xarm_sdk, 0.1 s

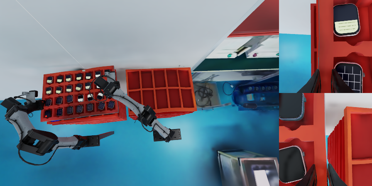R 392 58 135, 47 2 -88, 5 -100 0, 18. L 302 567 132, 47 1 -88, 5 -100 1, 18. Camera 100 -109 1063, 22 -1 -97, -7 -100 0
right.set_servo_cartesian([392.1, 57.9, 134.5, 179.8, -28.2, 2.8])
right.set_gripper_position(158)
left.set_servo_cartesian([301.8, 567.5, 132.0, 179.4, -28.2, 3.0])
left.set_gripper_position(154)

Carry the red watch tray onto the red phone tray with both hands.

right.set_servo_cartesian([417.1, 79.8, 154.1, 184.9, -38.5, -2.6])
right.set_gripper_position(27)
left.set_servo_cartesian([327.1, 591.5, 148.1, 184.8, -38.1, -2.5])
left.set_gripper_position(31)
